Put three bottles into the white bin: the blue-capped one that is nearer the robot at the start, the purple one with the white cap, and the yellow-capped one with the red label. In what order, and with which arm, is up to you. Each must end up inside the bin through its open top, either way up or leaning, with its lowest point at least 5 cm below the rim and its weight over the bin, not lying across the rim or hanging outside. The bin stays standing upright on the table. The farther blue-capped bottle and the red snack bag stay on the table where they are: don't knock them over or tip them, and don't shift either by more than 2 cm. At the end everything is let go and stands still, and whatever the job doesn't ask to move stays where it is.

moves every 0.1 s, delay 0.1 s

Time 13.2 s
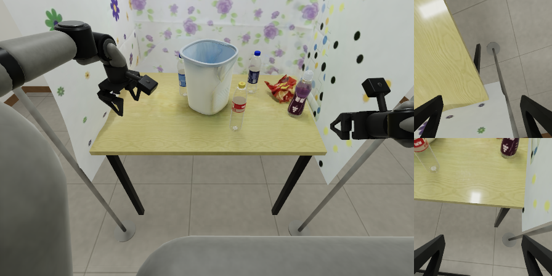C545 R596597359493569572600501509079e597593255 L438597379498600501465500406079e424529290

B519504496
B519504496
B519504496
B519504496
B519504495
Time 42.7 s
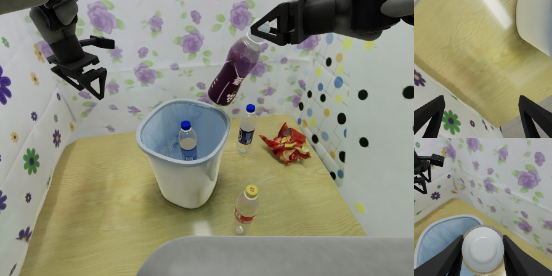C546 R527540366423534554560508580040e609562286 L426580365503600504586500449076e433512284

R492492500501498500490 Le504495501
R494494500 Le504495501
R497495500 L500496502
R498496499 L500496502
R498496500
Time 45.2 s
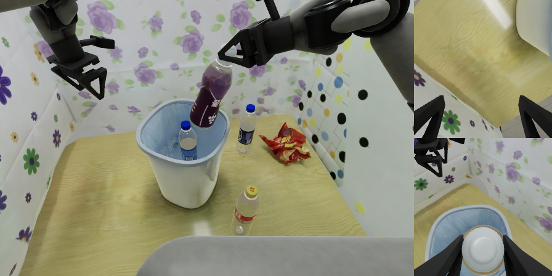C546 R510552360421545541550508587040e603562292 L426580365503600504586500449076e434511284

R487514497499498497490
R483521496499497496490
R477528493497495495490e491498506
R486516497498497497490e495495504
R486514498500498498490
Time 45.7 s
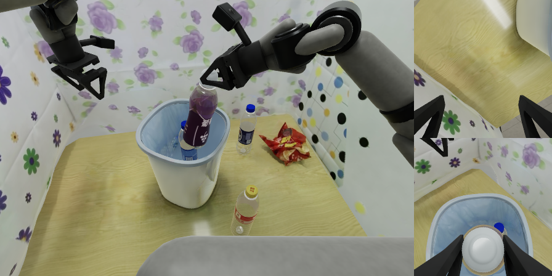C546 R501564357423554534545507589040e599563295 L426580365503600504586500449076e434511284

R483520498500497497490
R478529494498496496490
R487517498499498497490
R486515498500498498490
R484521499500497497490
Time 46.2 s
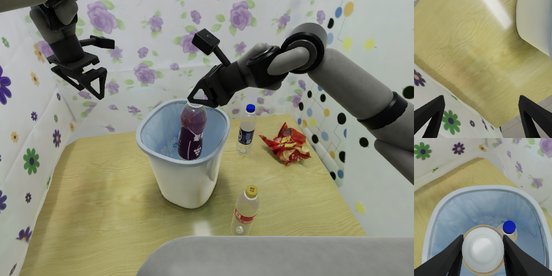C546 R493575356425559531541505591040e595564297 L426580365503600504586500449076e434511284

R480531495499496496490
R487519498
R487517499500498499490
R485524500500498498490
R483533496499497496490
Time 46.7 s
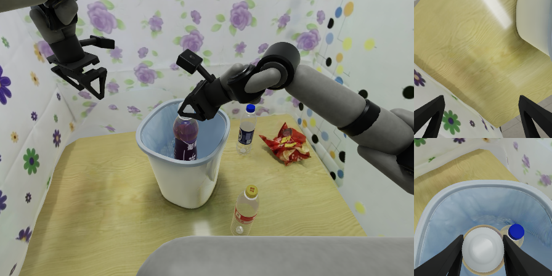C546 R486587355427563528537502593040e590566299 L426580365503600504586500449076e434511284

R488519498
R489519498499499499490
R488526499500499498490
R485534496499498498490
R487530497499498499490
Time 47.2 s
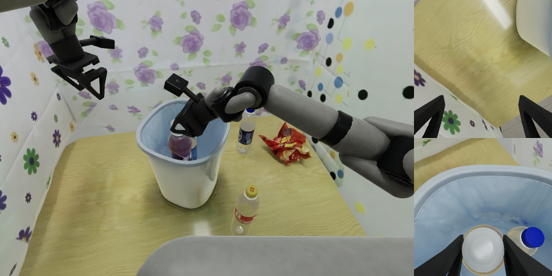C546 R480601355430567526535500594040e585569300 L426580365503600504586500449076e434511284

R491525499
R493521498499499499490
R495515498
R495510498
R496510499
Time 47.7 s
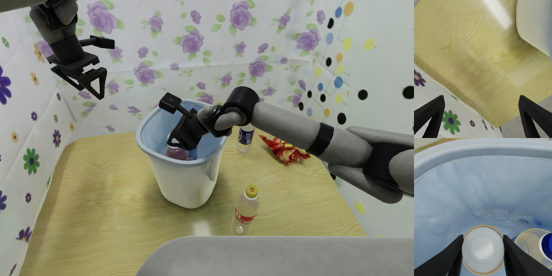C546 R476612355431569524533500594040e581572300 L426580365503600504586500449076e434511284

R498512498
R498510497500499500490
R498508498
R498505498
R499506499
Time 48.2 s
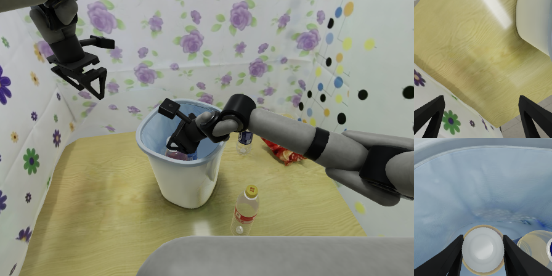C546 R476616355431568525532499595040e580573299 L426580365503600504586500449076e434511284

R498507498
R499507498
R499504497499500500524
R499501498499500500524
R499501498499500500522
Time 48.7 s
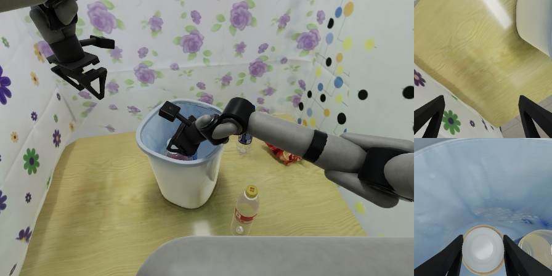C546 R475618355431568524532499595049e580574299 L426580365503600504586500449076e434511284

hold
hold
hold
hold
hold
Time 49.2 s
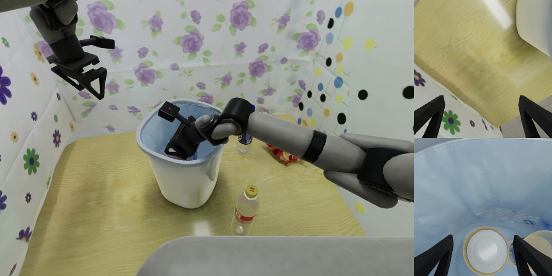C546 R475618354431568524532499595061e579574299 L426580365503600504586500449076e434511284

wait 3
R501491499
R502484499
R506469496500498498500
R512456498500498496500
R521450492499495491500
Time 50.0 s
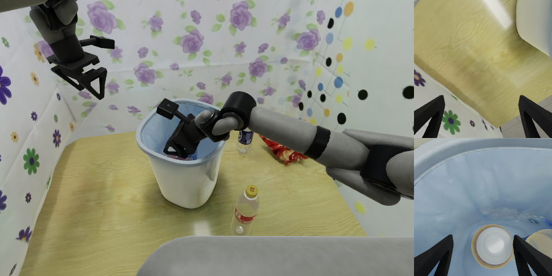C546 R476612351432570521530501595061e581571300 L426580365503600504586500449076e434511284

R527452484498493487500
R530464481498492485500
R529474483499493485500
R523484486499495488500
R524488484499494489506
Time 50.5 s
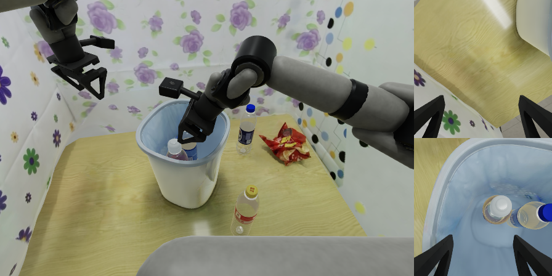C546 R488595344447584511520500598061e586553303 L426580365503600504586500449076e434511284

R528492479498494487506
R527492484499495488500
R526495484500496489509e509463494
R530499482500496488509e510462491
R532497482500497488505
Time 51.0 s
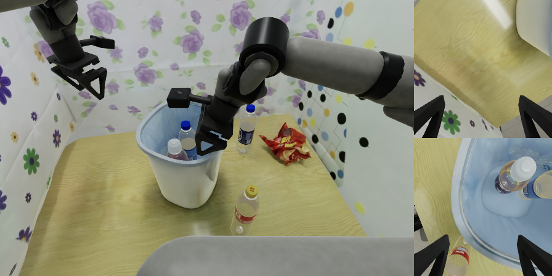C546 R501595333465594503511501599072e590539302 L426580365503600504586500449076e434511284

R531496483500498489505
R533499481500498489505e511468485
R533501480500498490500e511465482
R521495491501499494500
R517493492501500496500
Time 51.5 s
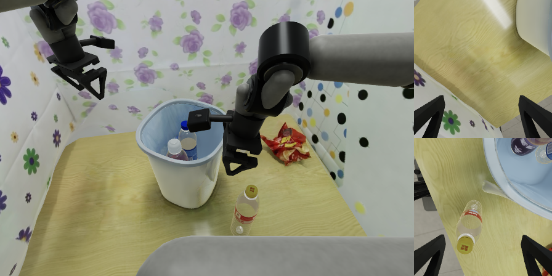C546 R516596323483598500507501600078e595526295 L426580365503600504586500449076e434511284

R519495488501500496500
R522497487500500496500e507473482
R519497492500500496500e503470483
R513493497502500497500
R509493498
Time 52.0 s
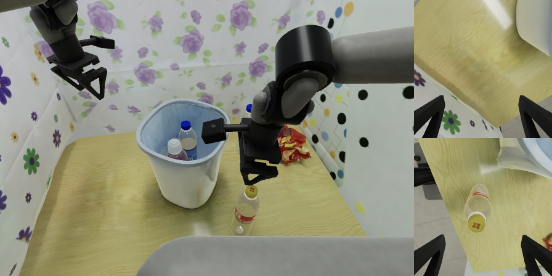C546 R525596318489599500506500600078e598517289 L426580366503600504586500449076e434511284

R508496494500500499500
R507495496e499481489
R506495497501500499500e497479489
R507493499
R506494500501501499500
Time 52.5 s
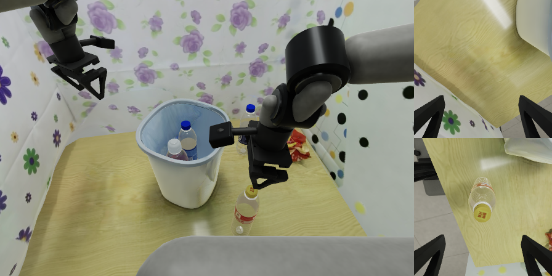C546 R528595315491600500506501600078e598512285 L426580366503600504586500449076e434511284

R505497498
R502496499
R501496499e498491496
R501497499e497491497
R500496501
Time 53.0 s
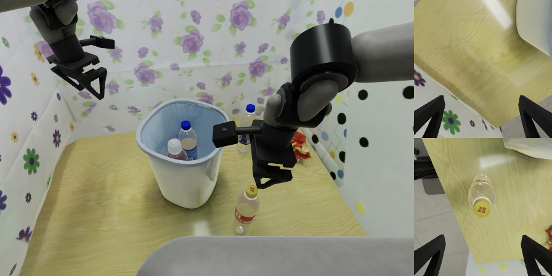C546 R530595314492600500507501600078e599510283 L426580366503600504586500449076e434511284

R499496502
R499497501
R500497501
R500498501
hold
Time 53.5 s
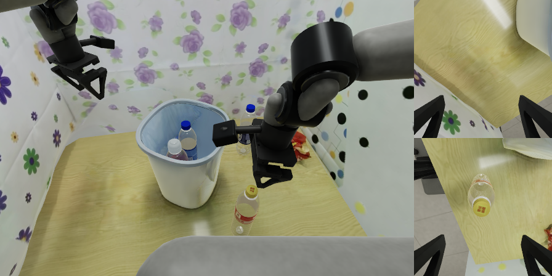C546 R530594315492600501507500600078e598509283 L426580366503600504586500449076e434511284

hold
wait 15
R500503499
R499509499500499501500
R498522498501499502494
R498532499501499502494
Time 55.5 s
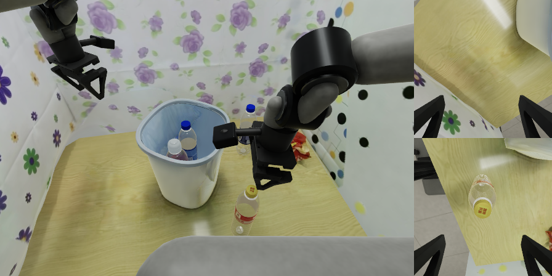C546 R530597315491600501506500600077e599511283 L426580366503600504586500449076e434511284

R498535497500499502489
R497533499500499502493
R497527499500499502494
R497522499
R498514500
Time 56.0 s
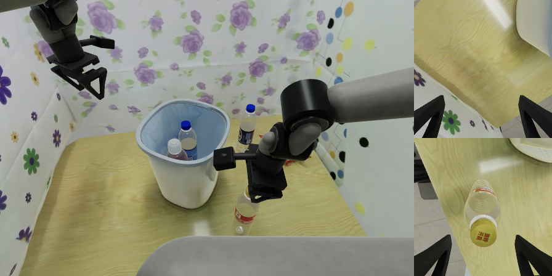C546 R530613314488599500505500600064e599520288 L426580366503600504586500449076e434511284

R498510500
R498504501501500500460
R498501501501500500460
R499500500500500500460
R500500500500500500471
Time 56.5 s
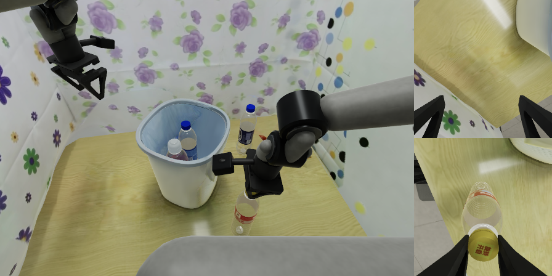C546 R529616314488599501505500600029e599523290 L426580366503600504586500449076e434511284

R500500500500500500472
R500500500500500500472
hold
R499493499
R499486499
R496470500
R492456500499499501490e498469489
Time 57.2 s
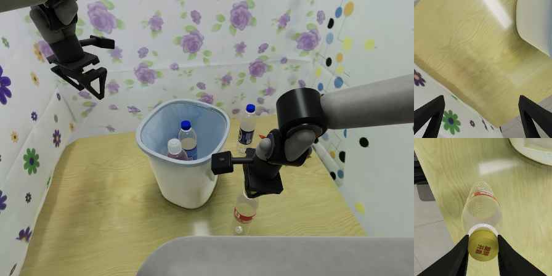C546 R528614314488599500505500600028e598521289 L426580366503600504586500449076e434511284

R486448501499498503490e495465488
R481445500498498503490
R474445499497498504490
R472448499496497504490
R469450498496497505490
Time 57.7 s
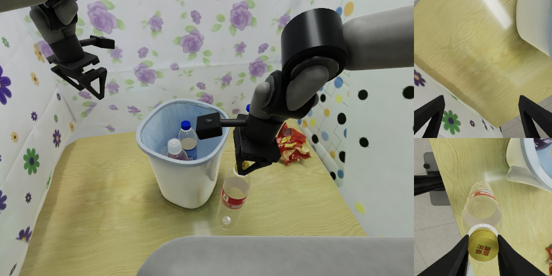C546 R518589314481598495502505600028e595508285 L426580366503600504586500449076e434511284

R468451501496498505490
R468452501496498506490
R467452503496498506490
R469451506496499506490
R470451508496500507490
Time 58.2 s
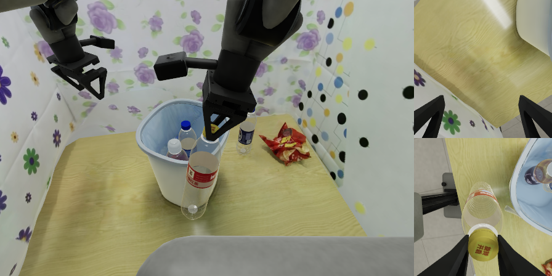C546 R502565316470595487498513599028e588501287 L426580366503600504586500449076e434511284

R476450512497502507490
R481449516499504507490
R492452522502506506490
R501457523503506505490
R508469521503506503490
